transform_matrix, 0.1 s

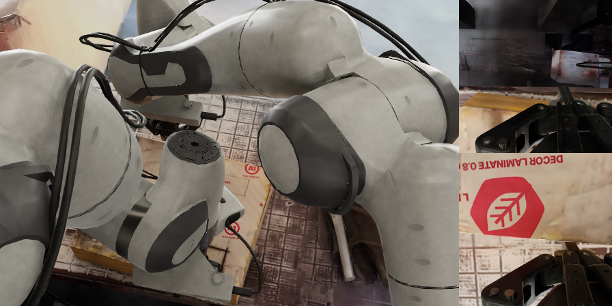R 502 209 36, -21 -1 -98, 4 100 -2, 0. L 212 130 47, -20 10 -98, -1 99 10, 0. Camera -107 -12 965, 55 9 -83, 17 -99 0
right matrix: -0.977 0.039 -0.210 0.502 0.042 0.999 -0.010 0.209 0.209 -0.019 -0.978 0.036; gripper: 0.000
left matrix: -0.980 -0.013 -0.199 0.212 -0.032 0.995 0.096 0.130 0.196 0.101 -0.975 0.047; gripper: 0.000

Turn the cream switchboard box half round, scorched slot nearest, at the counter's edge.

right matrix: -0.976 0.038 -0.213 0.499 0.043 0.999 -0.015 0.206 0.212 -0.024 -0.977 0.036
left matrix: -0.982 -0.013 -0.186 0.213 -0.031 0.995 0.096 0.131 0.184 0.101 -0.978 0.048
